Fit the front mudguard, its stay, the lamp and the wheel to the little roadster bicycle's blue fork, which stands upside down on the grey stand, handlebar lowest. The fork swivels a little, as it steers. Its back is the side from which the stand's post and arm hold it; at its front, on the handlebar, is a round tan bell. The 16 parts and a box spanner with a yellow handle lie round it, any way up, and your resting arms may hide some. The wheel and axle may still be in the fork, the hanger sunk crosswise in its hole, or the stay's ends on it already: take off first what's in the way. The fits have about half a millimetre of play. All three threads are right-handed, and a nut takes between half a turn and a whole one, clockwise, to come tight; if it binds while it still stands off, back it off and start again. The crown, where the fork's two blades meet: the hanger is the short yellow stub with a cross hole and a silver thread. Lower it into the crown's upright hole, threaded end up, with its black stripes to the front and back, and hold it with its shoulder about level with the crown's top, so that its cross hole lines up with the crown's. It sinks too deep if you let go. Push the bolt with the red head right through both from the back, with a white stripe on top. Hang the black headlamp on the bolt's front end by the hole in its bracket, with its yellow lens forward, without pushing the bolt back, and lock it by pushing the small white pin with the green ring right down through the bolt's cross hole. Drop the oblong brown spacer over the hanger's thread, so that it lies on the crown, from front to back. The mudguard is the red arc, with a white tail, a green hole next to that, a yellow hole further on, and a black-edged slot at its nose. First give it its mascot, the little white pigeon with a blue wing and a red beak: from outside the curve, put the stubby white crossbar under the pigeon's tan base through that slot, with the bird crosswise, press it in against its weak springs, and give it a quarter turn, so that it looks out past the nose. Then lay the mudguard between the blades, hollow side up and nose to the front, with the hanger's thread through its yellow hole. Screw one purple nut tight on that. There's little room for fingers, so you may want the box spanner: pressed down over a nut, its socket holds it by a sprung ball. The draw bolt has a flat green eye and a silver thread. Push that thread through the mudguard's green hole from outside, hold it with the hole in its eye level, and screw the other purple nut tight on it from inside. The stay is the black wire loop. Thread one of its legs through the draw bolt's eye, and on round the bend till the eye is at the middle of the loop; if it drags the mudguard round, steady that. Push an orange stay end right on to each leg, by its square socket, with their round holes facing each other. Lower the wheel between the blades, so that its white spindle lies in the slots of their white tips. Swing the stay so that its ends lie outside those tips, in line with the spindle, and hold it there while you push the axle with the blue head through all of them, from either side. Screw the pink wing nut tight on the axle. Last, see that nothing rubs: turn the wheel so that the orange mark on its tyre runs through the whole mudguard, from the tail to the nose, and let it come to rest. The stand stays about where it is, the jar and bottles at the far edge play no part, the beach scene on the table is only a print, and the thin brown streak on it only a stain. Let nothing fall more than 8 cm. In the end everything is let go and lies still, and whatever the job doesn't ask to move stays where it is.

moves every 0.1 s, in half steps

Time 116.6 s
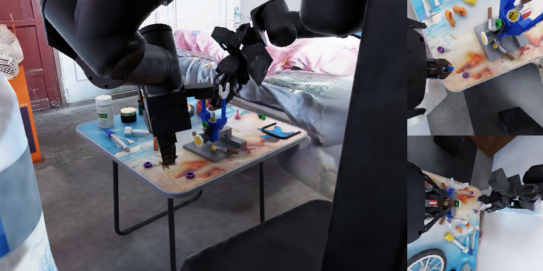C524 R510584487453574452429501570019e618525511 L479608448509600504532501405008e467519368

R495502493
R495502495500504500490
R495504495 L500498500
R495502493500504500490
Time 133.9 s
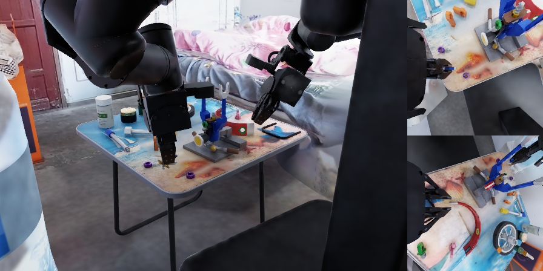C524 R542606511452587492486502599019e642519507 L479607448509600504532501405008e467519368

R480482511495524495500
R476478517493532493500
R471476518493534493500
R471476518493536493500
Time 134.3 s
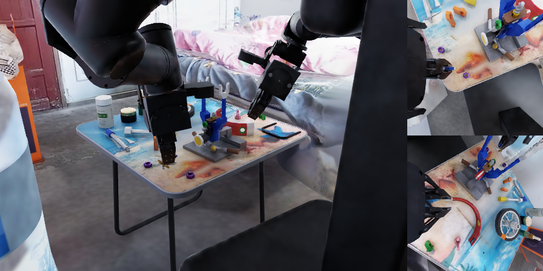C524 R538602514456590498508506600019e637524504 L479607448509600504532501405008e467519368

R473478519491536493500
R473482519491536493500
R473486521491536493500
R472490516491536495500
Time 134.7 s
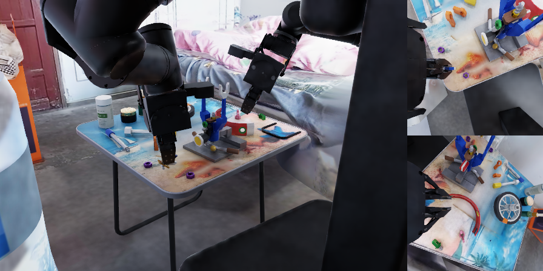C524 R534599518462592503533510594019e627533498 L479607448509600504532501405008e467519368

R474492517491536495500
R476496515491536493500e436530467
R474498517489538492500e435522473
R475498521491536493500
